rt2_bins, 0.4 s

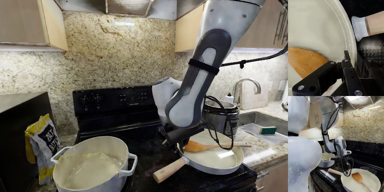R 449 30 34, -6 -27 -96, 20 94 -28, 18. Camera 99 379 424, 87 -43 -25, -45 -89 -2

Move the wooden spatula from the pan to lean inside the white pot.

0 127 128 128 127 129 128 125
